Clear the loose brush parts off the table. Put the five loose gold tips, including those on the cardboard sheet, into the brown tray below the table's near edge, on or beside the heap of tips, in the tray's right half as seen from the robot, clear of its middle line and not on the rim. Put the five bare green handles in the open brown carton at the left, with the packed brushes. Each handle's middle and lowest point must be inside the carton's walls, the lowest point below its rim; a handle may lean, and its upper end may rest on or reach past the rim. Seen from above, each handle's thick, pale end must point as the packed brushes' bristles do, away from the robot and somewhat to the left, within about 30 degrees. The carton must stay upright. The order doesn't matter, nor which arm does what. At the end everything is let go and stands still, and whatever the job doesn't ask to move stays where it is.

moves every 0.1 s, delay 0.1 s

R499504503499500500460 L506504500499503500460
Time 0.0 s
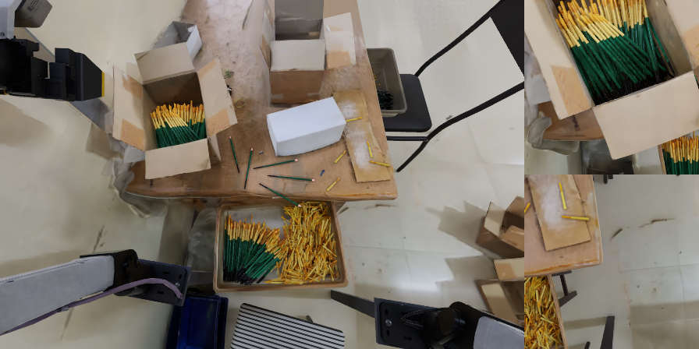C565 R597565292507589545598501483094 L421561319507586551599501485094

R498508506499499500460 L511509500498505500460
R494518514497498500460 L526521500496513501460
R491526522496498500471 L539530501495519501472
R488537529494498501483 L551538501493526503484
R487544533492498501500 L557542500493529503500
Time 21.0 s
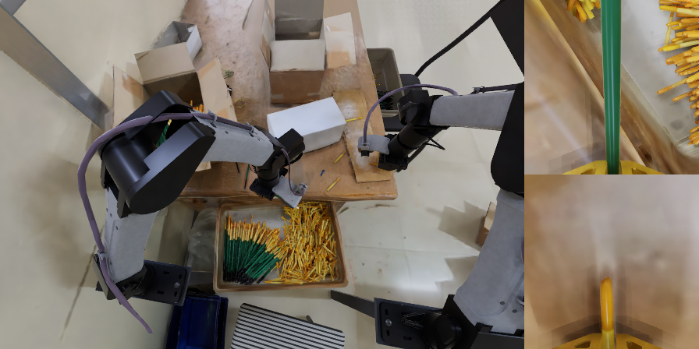C565 R580663328489599500528503596004 L495664308500600496446497416004

R500466508 L504442516503491495500
R495461505505500499500 L499424527505479492500
R489456503507501498500 L495415536507469489500
R481460489507502498500 L487418539506461489500
R471469475505503499500 L483425536505459489500
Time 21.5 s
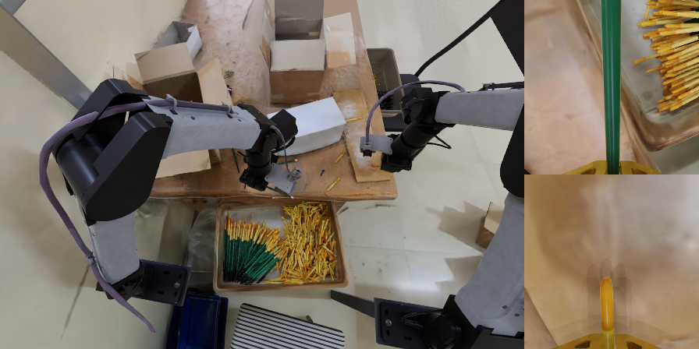C565 R579657324489599497530506595004 L488647310498600493462493408004

R465480465504503499500 L482431533505458489500
R464484463503504499500 L480433531505458489500
R464487463503505499500 L478435531505458489500
R464489464504506498500 L476437532506458490500
R464494464504506498500 L472442532506457490500
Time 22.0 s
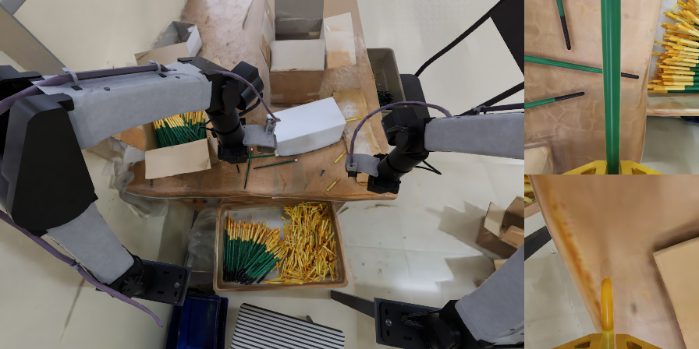C565 R565655306489599498532506595004 L476627320505600497511496401004

R465497464503507498500 L470445531507457491500
R466503465503508498500 L466453532507457492500
R467507467503508497500 L464458534507458493500
R467512469503509497500 L462468535507458494500
R468515471503509497500 L460474536507458495500
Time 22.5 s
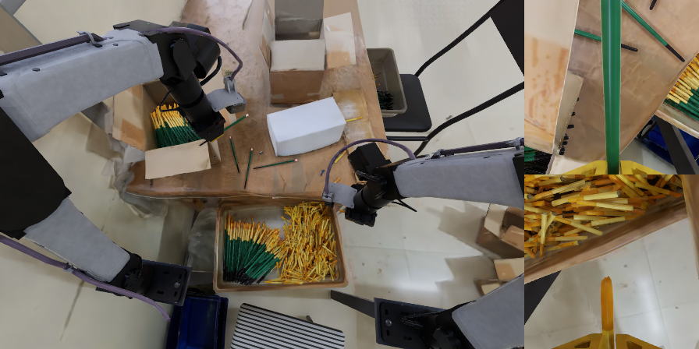C565 R549660288491600499535505594004 L461616331509600504559498419004

R469520473503510497500 L459482536507457497500
R470526472501510497500 L458487540507457498500
R475534470499511496500 L457495541506457499500
R478538471499511496500 L456502540504457500500
R483539478500511497500 L456509535503457500500
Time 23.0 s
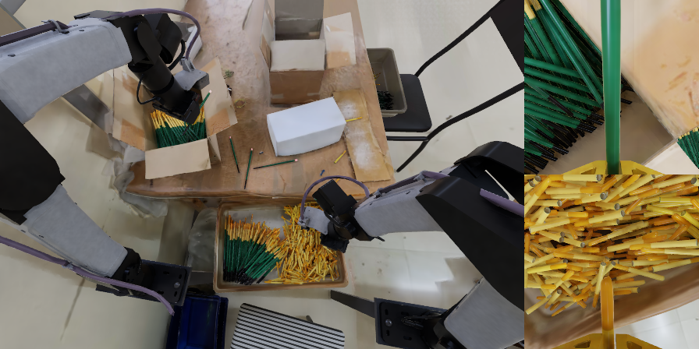C565 R535670277490599502540502592004 L447615342508599511589498454004

R488539483500511497500 L456511534504457500500
R495537488501510498500 L459516526505459500500
R498534491501509498500 L462520519505461501500
R502529494501506498500 L470526506503467501500
R504525495501504498500 L475536495499473501500
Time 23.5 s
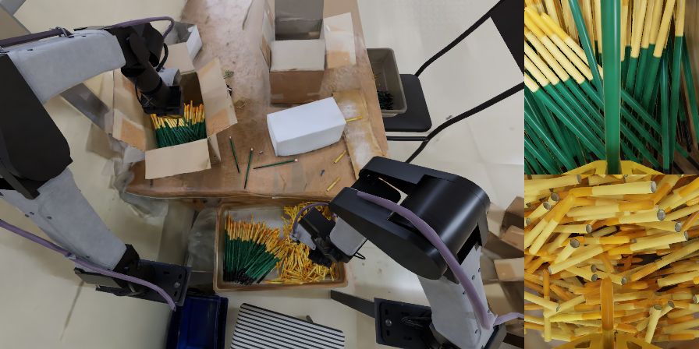C565 R530689268490599502550503586004 L431626354501599517600499505004

R503520498502502498500 L482535493498481501500
R503516499 L487529496499488501500
R502511501 L491518499500492501500
R501507503502499498500 L492510500500494501500
R499503505503499498500 L492504501501495501500
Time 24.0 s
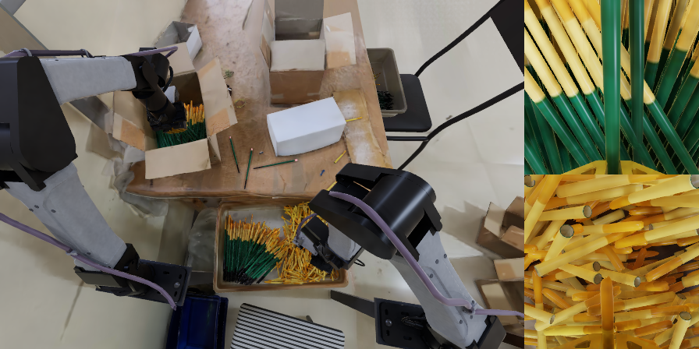C565 R533696265491600501553504585004 L427639352498599514598499521004

R497501507503499499500 L492500501501496501500
R497501507503499499500 L492499501501496501500
R497501507503499499500 L492498501500496501500
R497501506503499499500 L492498501500496501500
R497500506503499499500 L492498501501496501500
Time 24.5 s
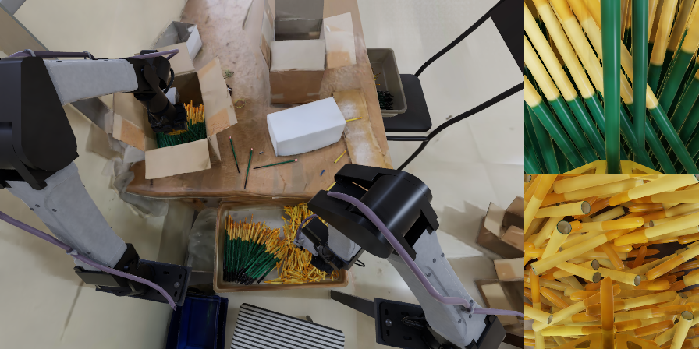C565 R533697265491600501553503585004 L427640352498599515598499521004

R497500505 L493497501501497501500
R498500504 L496498501
R499500502 L498498501
L499498501
L500498501
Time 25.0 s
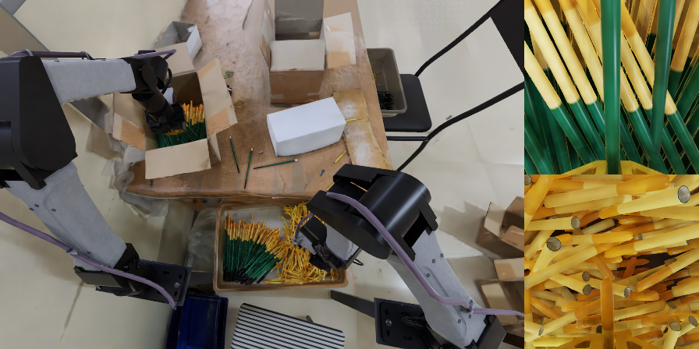C565 R532697266492600504553501585004 L425640352496599515597500524004

L500498501
L500498501
L500498501
L500498501
L500498501
hold
L500498501
L500498501
R500500499500500500523 L501498500500500500524
R500499499500500500523 L501498501500500500524
R500493499500500500513 L500493501500500500513
R500486499 L500487501
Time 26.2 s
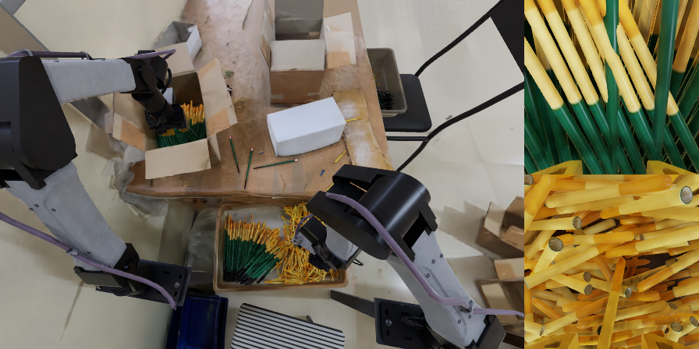C565 R532697266492600504553501585025 L425640352496599515597500524026

R501468506500507500500 L505474500
R498450516502514502500 L510460501503502500500
R497442530504526504500 L524447496505504500500
R498443540506535504500 L536440491506507500500
R504448541505540503500 L549445483505509500500
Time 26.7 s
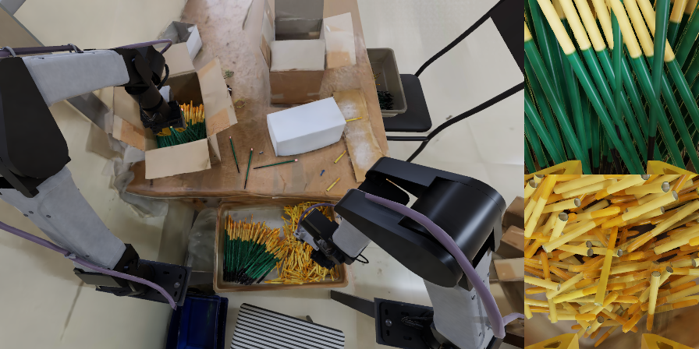C565 R534683268495600501563502577025 L428632347496599510597502523026

R503452543506542502500 L554453478504510500500
R501454547506543503500 L556465474503509501500
R501454548507544503500 L558473472502509501500
R503455548507544503500 L560484473502508502500
R504455548507544502500 L561492474501507502500
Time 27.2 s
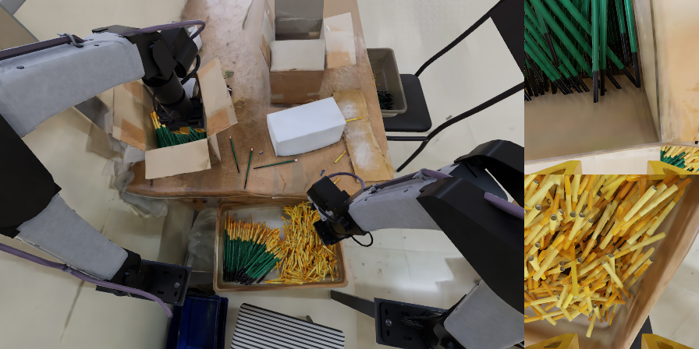C565 R537667280499600503593499537025 L450618335496599511600503506026

R504456549507544502500 L563502479501507503500
R505455549507545502500 L563510484500506503500
R506456549507545502500 L561524491499506503500
R506456548508545502500 L558536493497506504500
R507458547508544501500 L548544497497505503500
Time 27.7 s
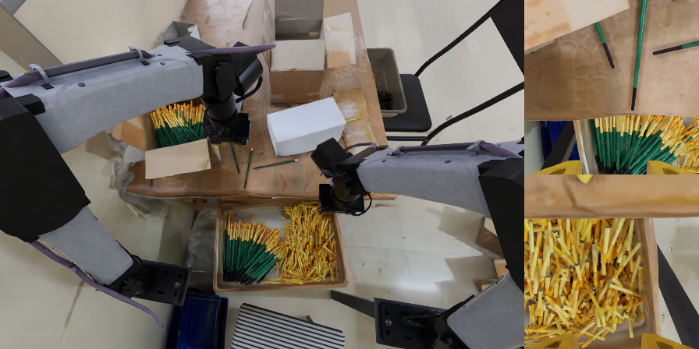C565 R540653294504600503599497485025 L475622326494599510599507492026

R508462545507543501500 L542547500498505501500
R509472541506540500500 L526549500497503500500
R510483536504537500500 L516550499496503499500
R510503526502531499500 L502544497495502498500
R510516521502526499500 L490543491493502498500
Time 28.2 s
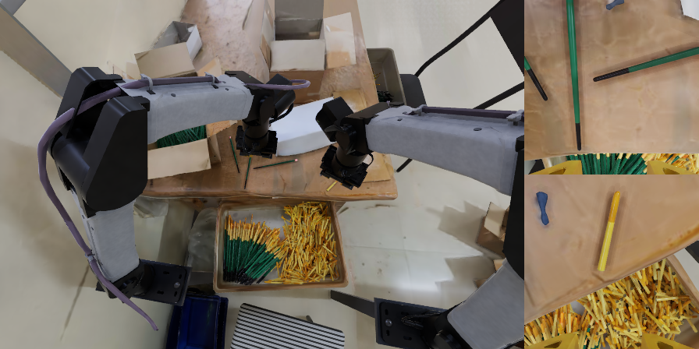C565 R541642309505600505581499442025 L488640327495599510599506487026

R508523513501518498500 L483537489492502499500
R507524511502511499500 L481532491492501499500
R506517509503507499500 L486524491493502499500
R507512505502505499500 L491520491494502499500
R509509500500504498500 L496515491495503500500
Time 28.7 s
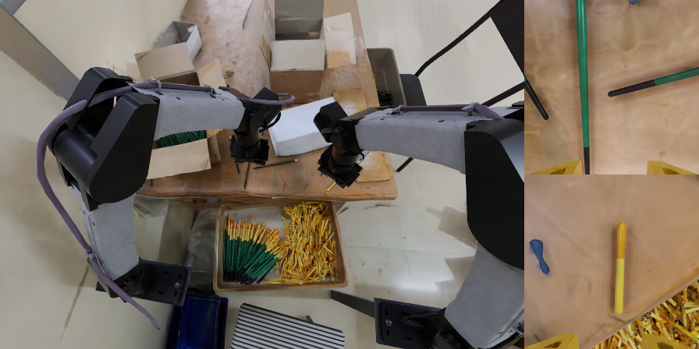C565 R541650313506600506571500429025 L483649327497600506599503488026

R510507498499503497500 L497512492495503500500
R510505498499503497500 L498511492496502500500
R509504499500503498500 L498511492496502500500
R509504499500503498500 L498511492496502501500
R509504499500503498500 L499510493496502501500
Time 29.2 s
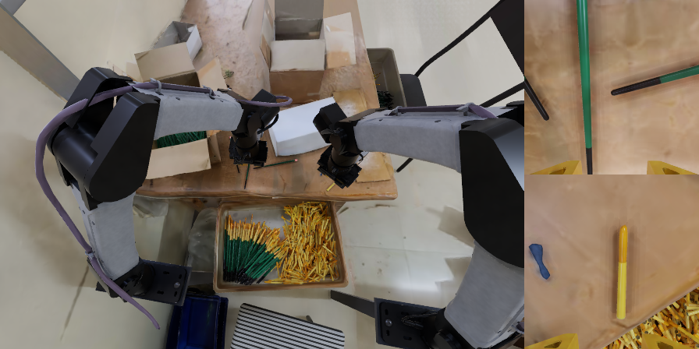C565 R541652313506600506570500429025 L482650326498600505599503487026

R508503499500502498500 L499509494497502501500
R505502500 L499507495
R502501500 L500503497
hold
hold
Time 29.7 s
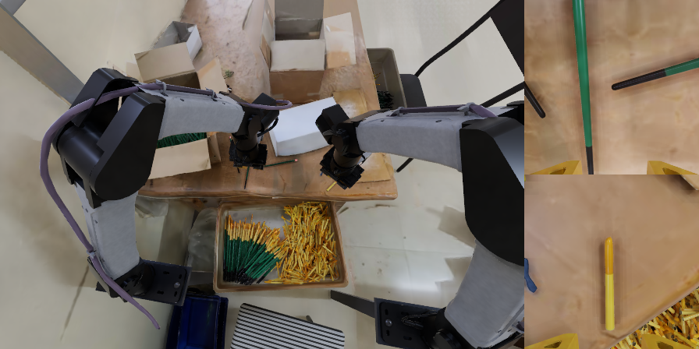C565 R544652313508600505569498428025 L482652325498600502599503485026

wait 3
R500504500 L499503500
R500507501 L497507500
R501512500 L495512499
R501515500499501500500 L492517497
R501516500 L490517497
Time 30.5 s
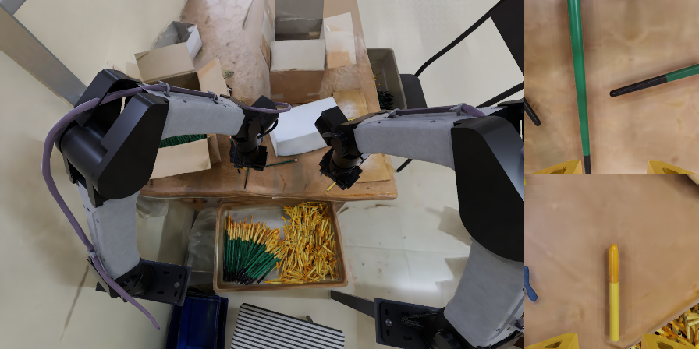C565 R543655314508600506569499427025 L482655325498600503599502485026

R501514499 L488515497
R500510499 L490510499
R500507499 L493507500
R500504499 L495504500
L496502500
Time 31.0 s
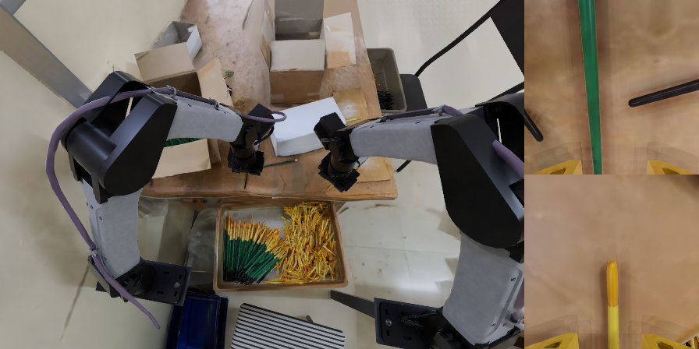C565 R544660314508600505568499427025 L479660324498600503599503484026

L496501501
L497500501
L497501501
L498500501
hold
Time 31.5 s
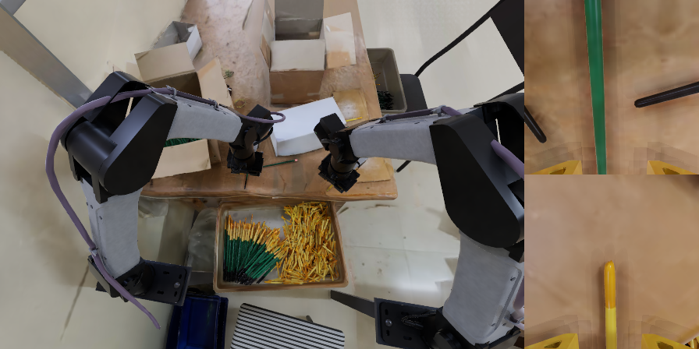C565 R544660313508600505568498427025 L478660324498600502599503485026

hold
R500504500 L498504500
R500508500 L497509499
R500511499 L495511498
R500510498 L495511497
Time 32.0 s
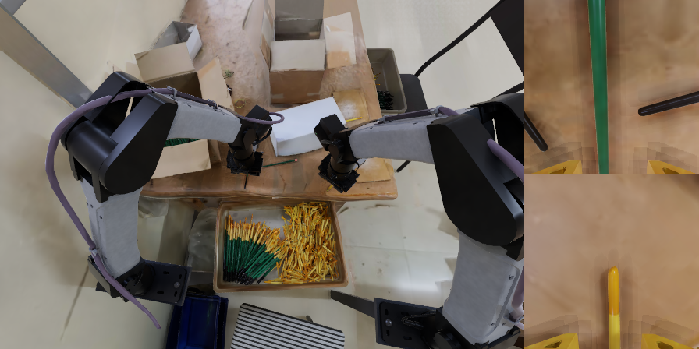C565 R544662314508600506568499427025 L478661324498600503599502485026

R500506499 L497507498
R499502500 L499503499
hold
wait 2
R500502499500500500495 L499502499500500500495
R500505497500500500495 L498504497500500500495
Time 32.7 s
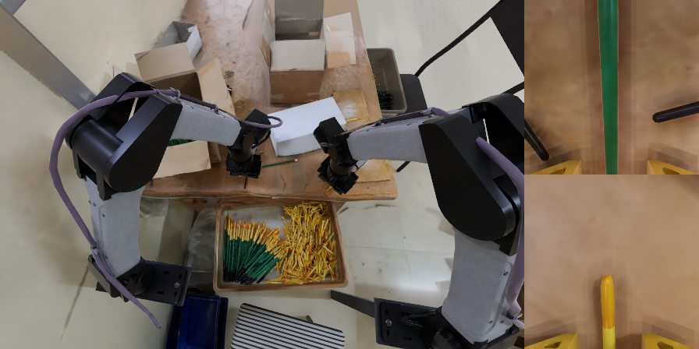C565 R544664313508600505568498427025 L477664323498600503599503485026

R501506496500500500492 L497505497499500500492
R502508493499500500492 L497506496499500500492
R503508493498500499492 L496506496499500500492
R503508492498500499493 L495506496499500501493
R503508493498500499495 L493506496499500502495
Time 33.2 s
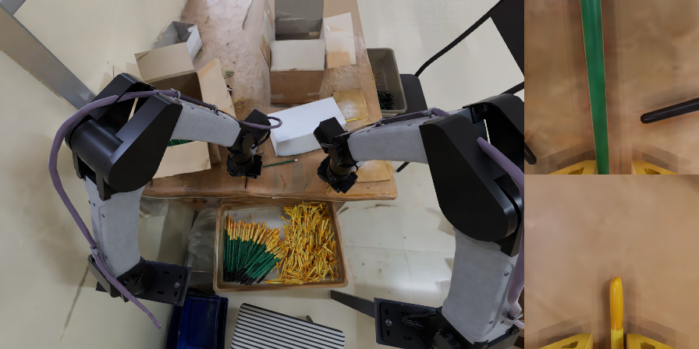C565 R543664314507599507568500427011 L478664323501600502599500485012

R503508492498500499495 L492506496499499503495
R502507493498500499495 L493505496499499503495
R502506493 L494504496499500503500
R501499496 L495497498499500503500
R500492498 L496491500499499503500
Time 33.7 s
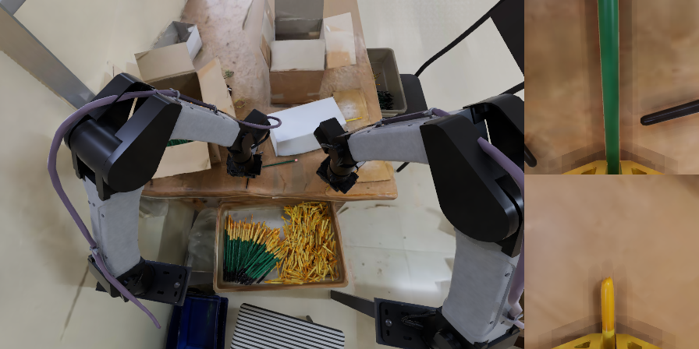C565 R544664314507599507568500427004 L478664323501600503599499485004

R500487499498500500506 L500485503
R499481502 L504479506501500501506
R495470503502496501500 L518466508503500501500
R492460503504493502500 L531455508505500501500
R487457496506483503500 L539441506510499502500
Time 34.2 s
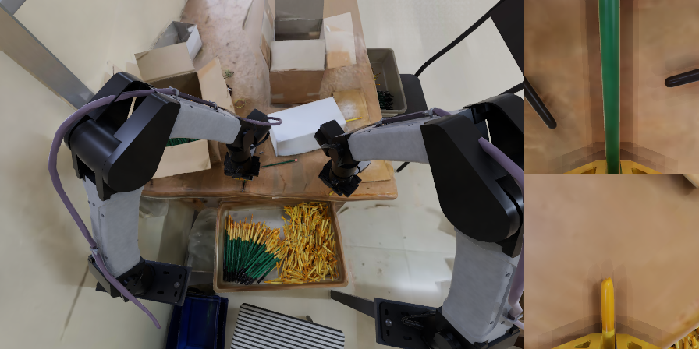C565 R546663309510599500568493427004 L476661320495600496599505484004

R485461487506475504500 L542433501512498502500
R483474471504466502500 L531419506515495501500
R482485465503462502500 L522411516517492498500
R482490465503460502500 L510406527517491496500
R482492466503459503500 L502406534517491494500
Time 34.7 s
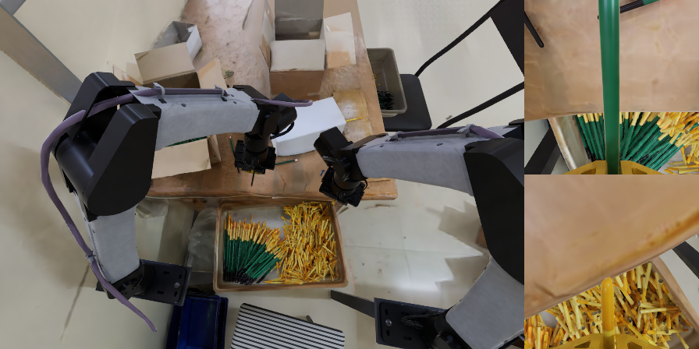C565 R543656299508600505587496450004 L485639317487599500598513485004

R481496468502458503500 L490415538516491494500
R481500469502458503500 L478424540514490494500
R481506471501458503500 L463441542512490495500
R482511472501458503500 L454454544511491495500
R481516475500458504500 L445469544510492496500
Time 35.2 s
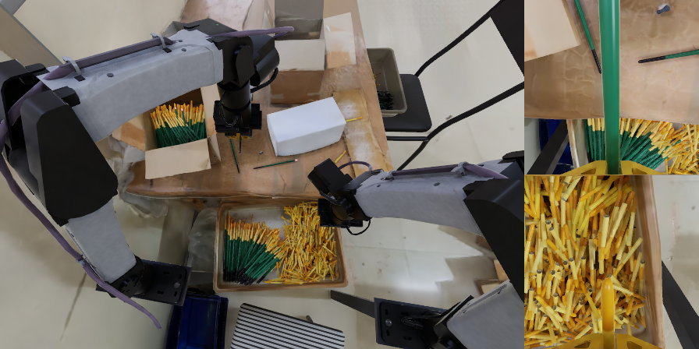C565 R539660286504600509600497496004 L477616331491599510600509500004

R482521476499457503500 L441478544509493496500
R484528474498457501500 L440487541508494496500
R487534470497457500500 L440496536506494496500
R489536470496457500500 L442506529505495496500
R489536472496458500500 L444514525504495496500
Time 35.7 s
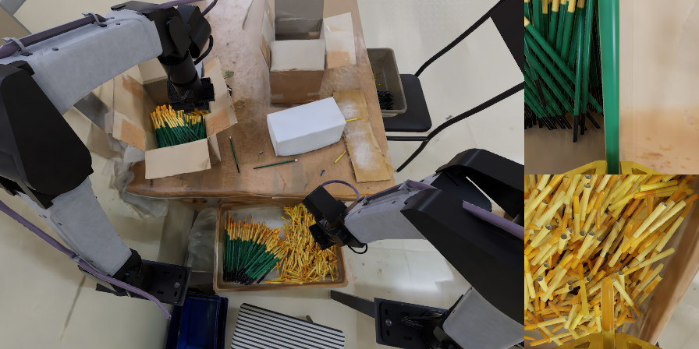C565 R534672278497599511590498544004 L450616349493598516599504516004

R490536473497460500500 L453526513502496497500
R490535474497462500500 L461535504501497498500
R494535475497468500500 L476541493498498498500
R495534478497472501500 L486540489
R498528482497481501500 L495534491
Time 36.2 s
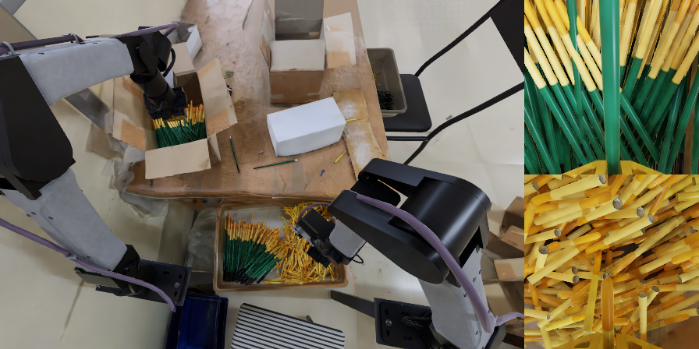C565 R532688269495600507564498577004 L430629355494598520597501525004

R500523485497487502500 L500529494
R497515491498491503500 L501520497
R496510493498494502500 L501513499
R495504495498495502500 L501506500
R492501498499496503500 L501502501
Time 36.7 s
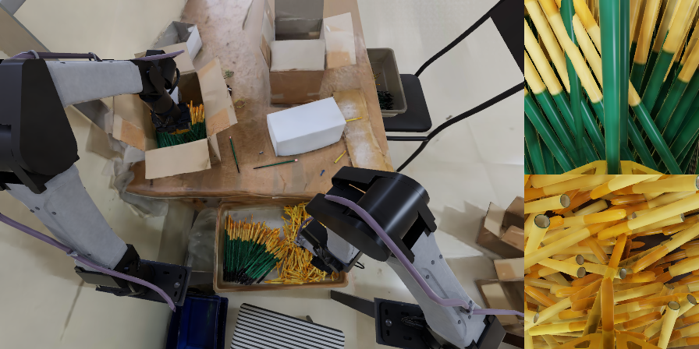C565 R535697265496600505556498583004 L430639353495598518597501525004

R491499499499496503500
R491499499499496503500
R492499498499496503500
R492499498499496503500
R492499499499496503500
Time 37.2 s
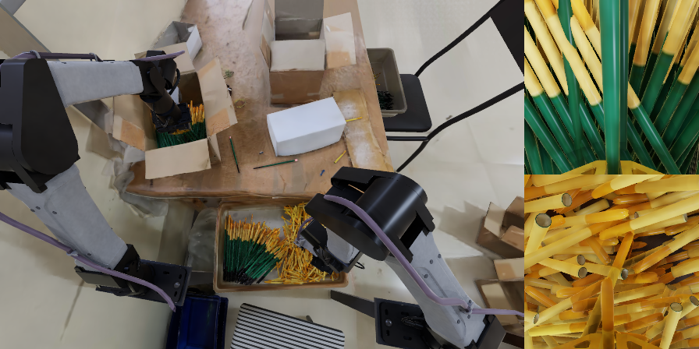C565 R534697265495600505555499583004 L430640353495598518597501524004

R494499499499497502500
R495499501
R496499502
R497499502
hold
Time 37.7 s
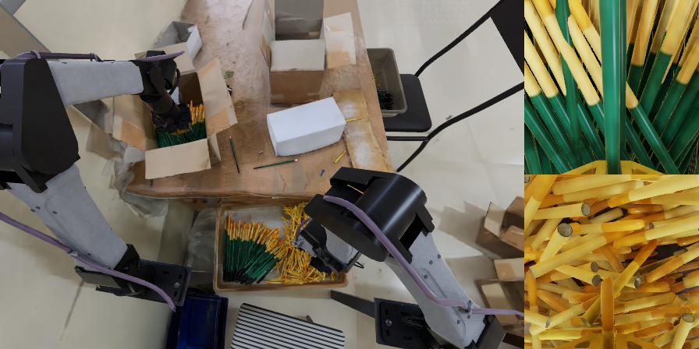C565 R533697265493600504553501585004 L430640353495598518597500524004

hold
hold
hold
R500499501501501500522 L500499500500499500519
R500499501501501500522 L500499500501499500519
R500492500500500500513 L500494500501499500511
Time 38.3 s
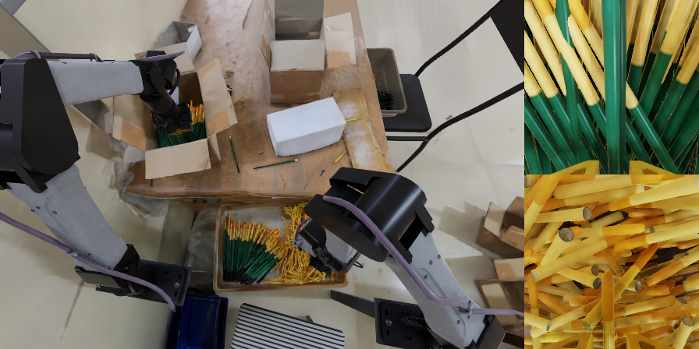C565 R532697265492600504552501585019 L430640353495598518597500524016

R501485500 L500488500
R501466510502507501500 L501473495500502501500
R502450519503514503500 L502457493501505501500
R504443534506526505500 L514441493506514501500
R508444544507535505500 L525428495511522501500
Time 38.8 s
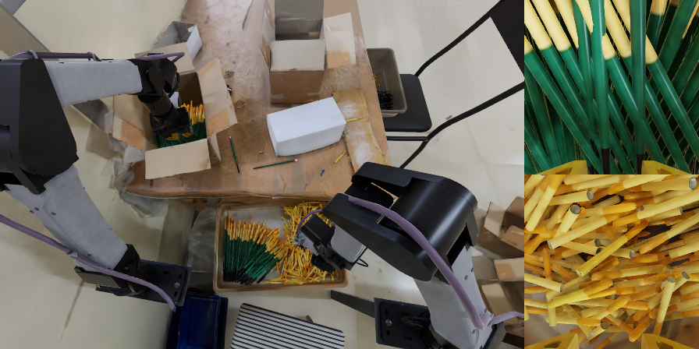C565 R533686266494600503557501582025 L429638347494599510597503522022

R512449546507540504500 L541432489513530501500
R513452547507542504500 L552444479511535502500
R511454553509544504500 L556463469508537503500
R511453558510544503500 L554478461506536504500
R513456560511545502500 L553490461506536505500
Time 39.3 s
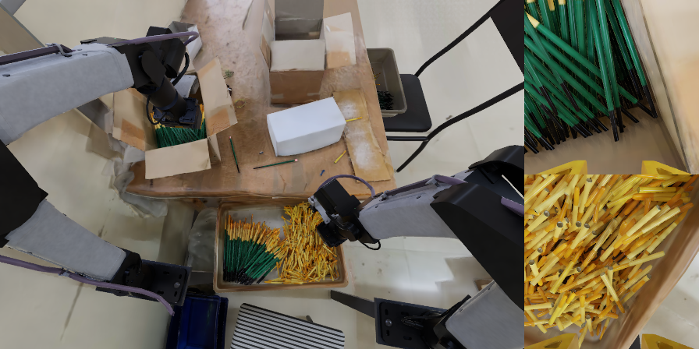C565 R537666281493599510588501547025 L447619339500597523599504483022

R514457562511545501500 L554494465508535504500
R516460564511546500500 L553502470509535503500
R517461566512546499500 L549509473509535502500
R519463568512546499500 L543519480508535502500
R521468566511546498500 L540526485507535502500
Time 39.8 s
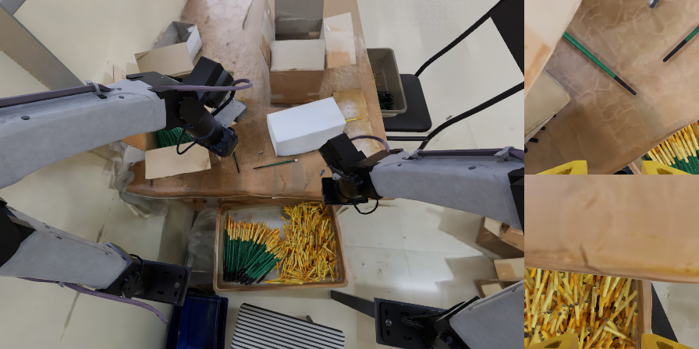C565 R541650303501598521600500496025 L470624327511595528580509440022

R523477562509546496500 L538535492506536501500
R524483559507545495500 L535546494503536502500
R523490554507542495500 L529547495501535502500
R523495551508538495500 L526542497501534501500
R521511540507532495500 L522533501501530499500
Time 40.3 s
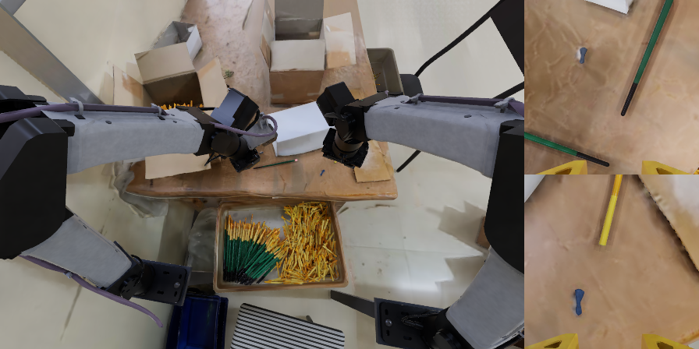C565 R545640326515596523585499448025 L484640327523593530549515414022

R519524532506526495500 L519527503500527499500
R516533518503518495500 L516519505500523498500
R514534510502512495500 L516510513501519496500
R512525508503508496500 L517499516503514495500
R512518507503506496500 L516494515503511495500
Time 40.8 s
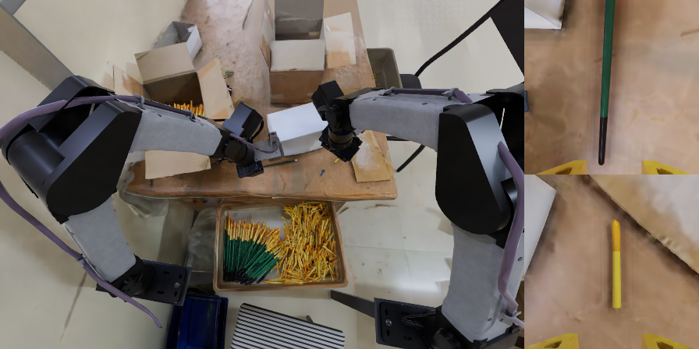C565 R548649334522595522572499430025 L487653327529594519522513403022

R512513504502505496500 L513492510503507496500
R513512501501504496500 L511491509503504496500
R513512500500504496500 L510491508502503496500
R514512499500504495500 L510491507502502496500
R514512498499504495500 L509491507502501497500
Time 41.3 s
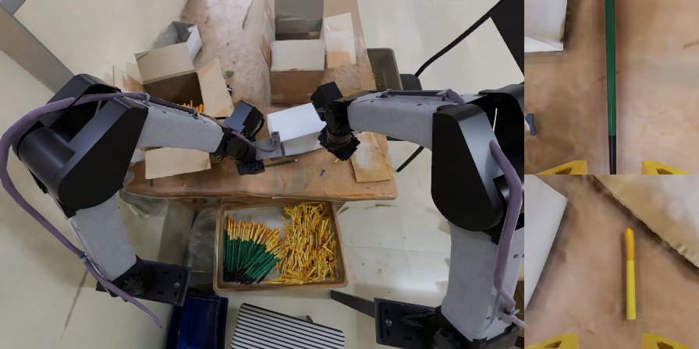C565 R547650336522595524571502429025 L489654329532593518516514402022

R514512498499504495500 L509491507502501497500
R512510498499503496500 L508492507501501497500
R508506499500502497500 L505495504
R504502500 L502498502
hold
